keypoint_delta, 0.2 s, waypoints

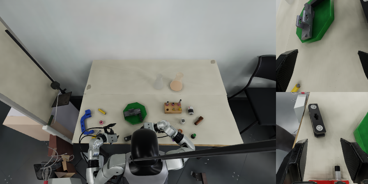R 2 984 302, -83 56 -7, -12 -5 99, 45. L -172 973 311, 59 54 60, 16 65 -74, 83. Camera 1053, -2 85 53, 100 3 0

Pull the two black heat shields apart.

R470504507519511482507515471 L503495495482508515501491502
